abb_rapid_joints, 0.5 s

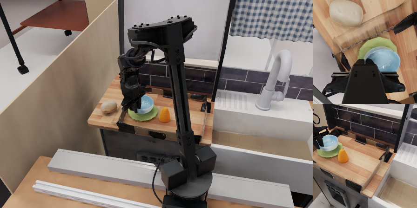R joints 37 18 24 -1 45 -26, 258 181 41, 7 -3 -100, 89 -45 7, 5. Camera -300 9 544, 75 14 -64, 19 -98 0
MoveAbsJ [36.7,17.6,24.4,-1.3,45.5,-25.6], vmax, fine, tool0;
g_MoveTo 4.6;

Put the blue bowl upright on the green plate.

MoveAbsJ [36.8,19.2,24.6,-1.3,43.7,-24.8], vmax, fine, tool0;
g_MoveTo 0.0;
